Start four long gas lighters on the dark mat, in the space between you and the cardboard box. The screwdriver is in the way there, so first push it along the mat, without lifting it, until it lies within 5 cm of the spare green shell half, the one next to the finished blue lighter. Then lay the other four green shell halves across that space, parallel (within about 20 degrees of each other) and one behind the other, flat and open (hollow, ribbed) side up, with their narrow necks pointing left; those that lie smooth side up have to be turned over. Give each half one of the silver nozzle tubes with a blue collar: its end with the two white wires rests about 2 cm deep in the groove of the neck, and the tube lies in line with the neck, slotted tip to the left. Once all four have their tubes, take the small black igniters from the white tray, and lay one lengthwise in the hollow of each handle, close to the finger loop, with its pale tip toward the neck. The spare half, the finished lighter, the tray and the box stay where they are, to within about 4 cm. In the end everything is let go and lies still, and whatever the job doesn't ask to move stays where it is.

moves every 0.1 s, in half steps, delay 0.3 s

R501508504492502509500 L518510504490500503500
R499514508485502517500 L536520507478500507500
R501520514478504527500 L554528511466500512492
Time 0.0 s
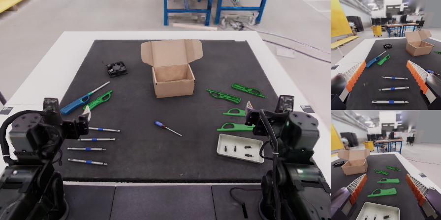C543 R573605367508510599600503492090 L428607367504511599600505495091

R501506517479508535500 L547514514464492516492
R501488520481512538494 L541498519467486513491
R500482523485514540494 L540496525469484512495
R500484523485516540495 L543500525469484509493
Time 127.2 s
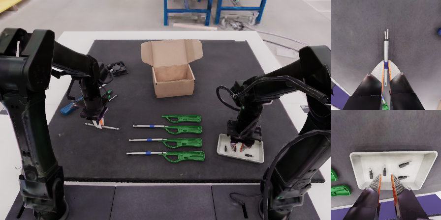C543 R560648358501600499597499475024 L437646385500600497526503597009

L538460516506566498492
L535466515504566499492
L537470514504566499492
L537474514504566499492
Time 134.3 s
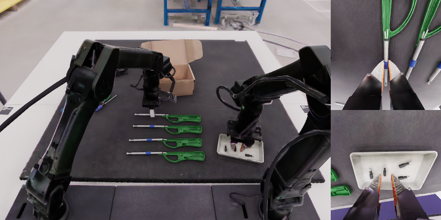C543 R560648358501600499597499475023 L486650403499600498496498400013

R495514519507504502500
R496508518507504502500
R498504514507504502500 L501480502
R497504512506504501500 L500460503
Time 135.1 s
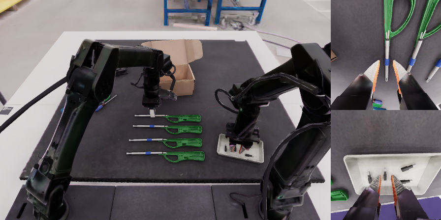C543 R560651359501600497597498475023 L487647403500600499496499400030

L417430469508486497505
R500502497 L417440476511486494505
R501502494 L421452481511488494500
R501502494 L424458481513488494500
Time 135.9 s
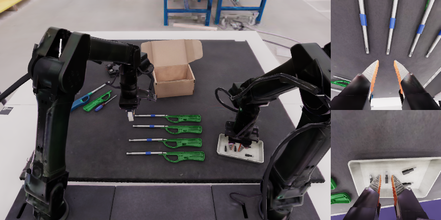C543 R560651361500600500596499473023 L464639389497600492507492401034

R501502494 L451468490513494494500
L458470492513494494506
L464474493512496496506
L460476488512494496500
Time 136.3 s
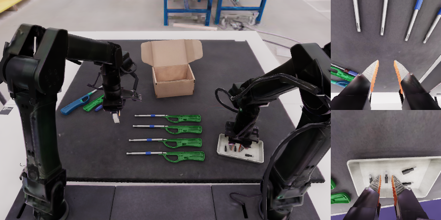C543 R560651360501600499596499473023 L453636385498600493513494401034

L463474491512494496500
L475476497513496497500
L479478499513496497500
L480480498512498496500
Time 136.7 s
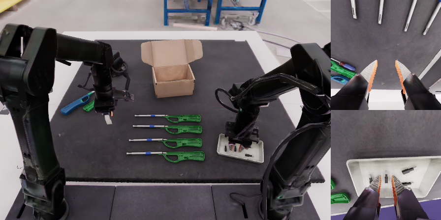C543 R560651360501600499596499473023 L447635382498600493515494401040

L476480496510496497500
L476478499513496497500
L479478496510496497500
L478480495510496497500
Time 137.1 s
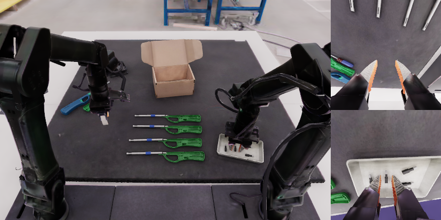C543 R560651360501600499596499473023 L445634381498600494515494401040

L483480498510496497500
L488482497510496497500
L492484499510498497500
L493484498510498497500
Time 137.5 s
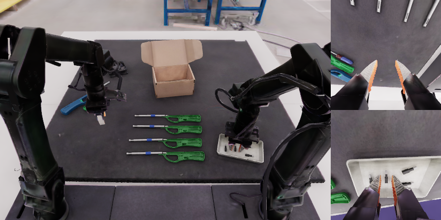C543 R560651360501600499596499473023 L443633381499600494516494401040

L493484501510498497500
L493482501510498497500
L495484504510498497500
L499492506507498499500
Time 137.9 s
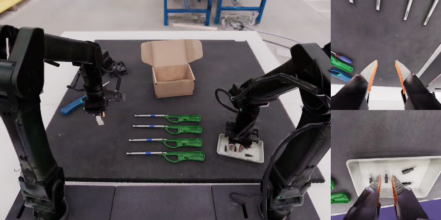C543 R560651360501600499596499473023 L442633380499600494516495401040

hold
hold
hold
hold
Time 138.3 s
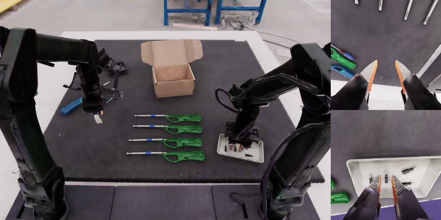C543 R560651360501600499596499473023 L441631381500600499517499401040

hold
R500500500500500500477
R500500500500500500477
R500498500500500500492
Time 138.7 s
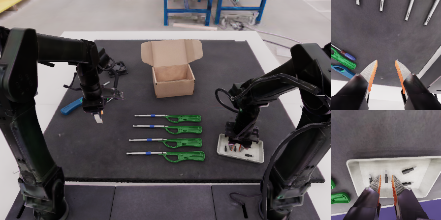C543 R560651360501600499596499473023 L441631381500600499517499401040

R500494500
R500494500
R500494500
R500494500
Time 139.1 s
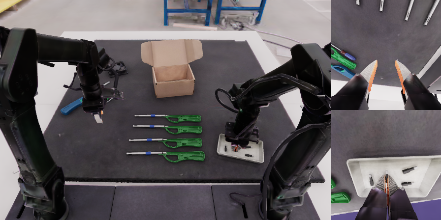C543 R560651360500600499596500473005 L441631381500600499517499402040

R500494500
R500474503
R499456506
R495436509500490500496
R491420520506482501496
R482424522506466501496
R478434515504456502496
R470450514501448502496
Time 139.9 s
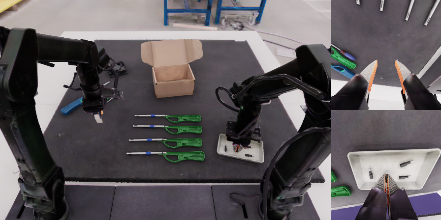C543 R559646359500600497597499476005 L441631381500600499518499402040

R465458517503444500496
R459464522504444502496
R456468525506444501496
R454474526504444502496
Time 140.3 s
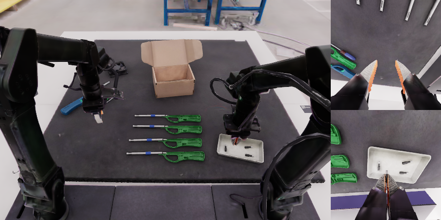C543 R555639359501600497600499498005 L441631381500600499518499402040

R453482527504444502496
R451488528503444500496
R451490528503444500496
R450490530504442502496
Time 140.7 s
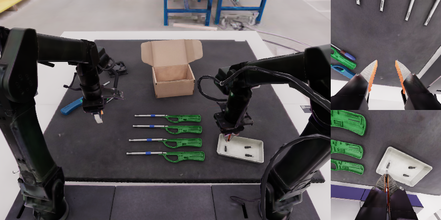C543 R548636360501600498597500526005 L441631381500600499518499402040

R450490530504444502496
R450492530504444502496
R448492531504442502496
R448494531504442502496
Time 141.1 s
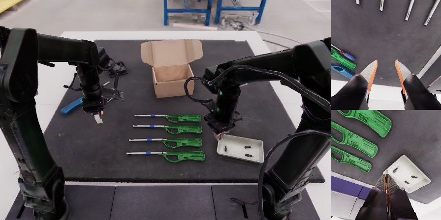C543 R541636361501600497586500552005 L441631381500600499518499402040

R447496529504442502496
R447498529502442503496
R447500529502442503496
R448502531504442502496
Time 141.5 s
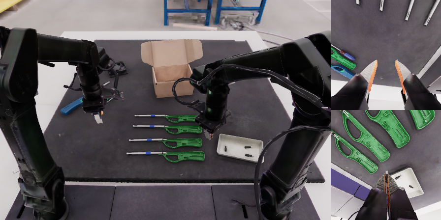C543 R534637362502600497568501573005 L441631381500600499518499402040

R447506529504442502496
R448512528505442503496
R448516531505442503496
R452522533507444505496
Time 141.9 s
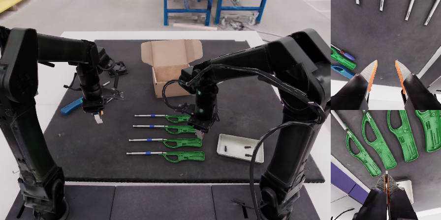C543 R527638363502600497545502589005 L441631381500600499518499402040

R454522539508448507496
R460518539509458508496
R464516539509466508496
R466514537510474510496
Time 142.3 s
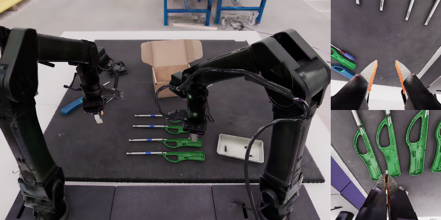C543 R523642363504600494520505598005 L441631381500600499518499402040

R469514535509478508496
R472512535511484507496
R474514531509488505496
R475516530508492507496
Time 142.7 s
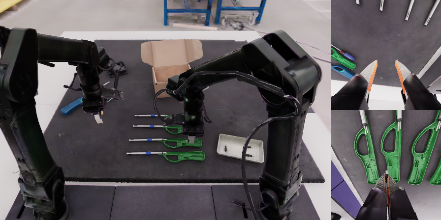C543 R521645364504600495507505600005 L441631381500600499518499402040

R477516529508494507496
R480512526507496505496
R481508525507496505496
R485506522507498505496
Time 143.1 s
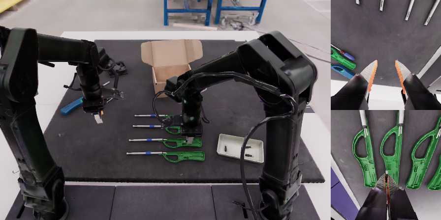C543 R520647365503600496503504600005 L441631381500600499518499402040

R485506522507498505496
R485506522505498503496
R486506518505498503496
R490500516
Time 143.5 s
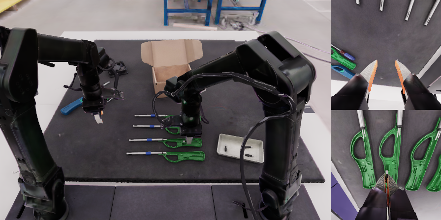C543 R519647366502600497503503600005 L441631381500600499518499402040

R490494516505498503496
R492492512
R495496507
hold
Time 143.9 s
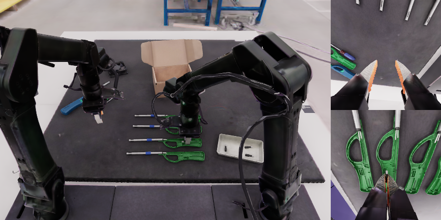C543 R518648367502600498502502600005 L441631381500600499518499402040

hold
R503500498
hold
R503500498
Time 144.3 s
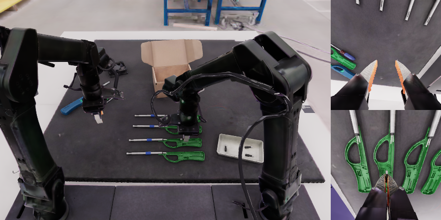C543 R517648368501600499502501600005 L441631381500600499518499402040

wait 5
R500504497
R499508498
R496510498
R496512498
R494510499500500500514
R493508501500500500508
R494506502501502502505
R494504502
R494502502
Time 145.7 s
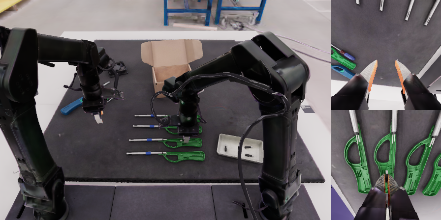C543 R517649368501600498501502600015 L441631381500600499518499402040

R494502502
R496502501
R497482502
R500460503
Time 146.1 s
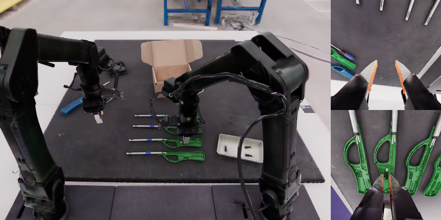C543 R517649368501600499501501600013 L441631381500600499518499402040

R503444500500514500500
R512432496499528498500
R526432487499542498500
R538434483499552498500
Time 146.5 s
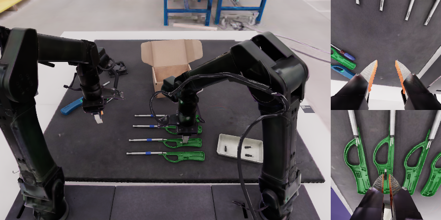C543 R516647369500600499502501600013 L441631381500600499518499402040

R546444481500558500500
R555456479499562498500
R565470476496566498500
R569480474495566497500
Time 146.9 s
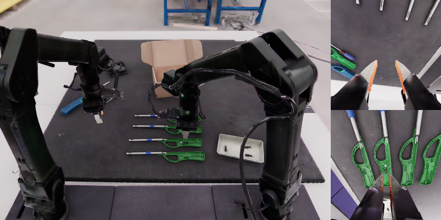C543 R517640368500600500520500598013 L441631381500600499518499402040

R566484473495564497500
R563484473496564498500
R563484476497564500500
R563484476497564500500
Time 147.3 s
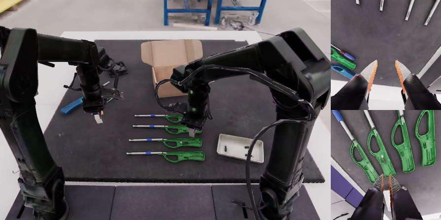C543 R524638366500600500548500588013 L441631381500600499518499402040

R560486476499564498500
R560490476499564498500
R559492474499564498500
R559494478500566500500
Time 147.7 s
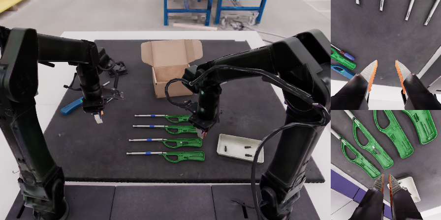C543 R532637364500600499571500570013 L441631381500600499518499402040

R558494480500564500500
R556496481501564502500
R552500482503564500500
R549502484503564500500
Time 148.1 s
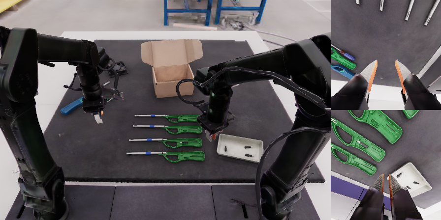C543 R539638361501600498589500546013 L441631381500600499518499402040

R545508490504562502504
R543514494504564502500
R536520497506560501500
R526520500507554502500
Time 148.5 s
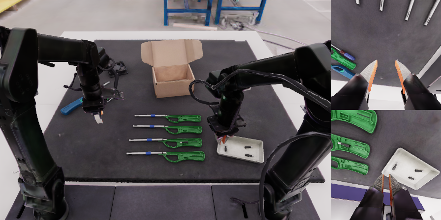C543 R547639358501600496598499519014 L441631381500600499518499402040

R518518504507546502500
R512516506507536502500
R508516507506526501500
R508518504503520500500
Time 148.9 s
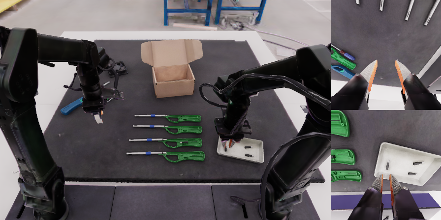C543 R551643358501600497600499494016 L441631381500600499518499402040

R508522501500516500500
R509524498500514500500
R509520498500512500500
R510512497500510500500
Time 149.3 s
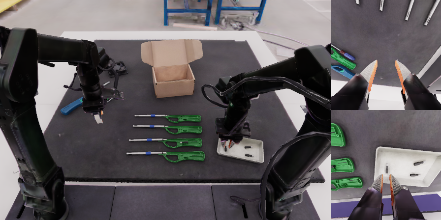C543 R551645359500600499599499485016 L441631381500600499518499402040

R510506497500508500500
R511504494500508500500
R511504494497506500500
R511504491497506500500
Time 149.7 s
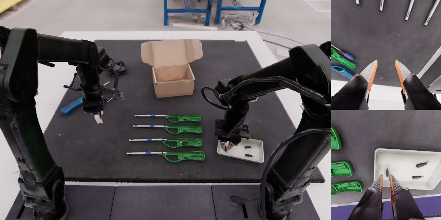C543 R550647360500600500599500483016 L441631381500600499518499402040

R509504493
R505502493
hold
hold
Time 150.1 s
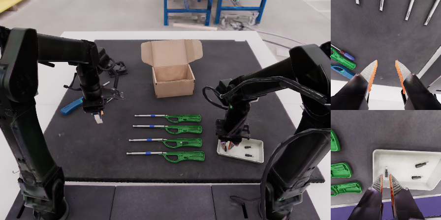C543 R551648359500600499598499481016 L441631381500600499518499402040

hold
R500504503
R500510503500502500500
R499516506
R498516504
R499516506500504500500
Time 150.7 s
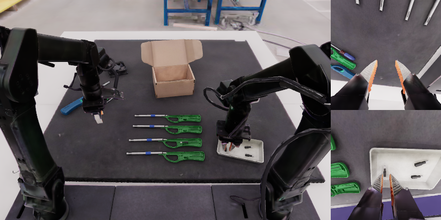C543 R552648359500600499598499480016 L441631381500600499518499402040

R499516506
R499514506
R500512503
R500506503
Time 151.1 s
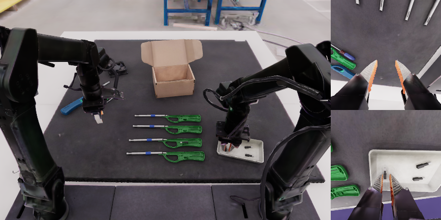C543 R552650360501600499598499479016 L441631381500600499518499402040

R498506501
R500506500
R500506500
R500504497
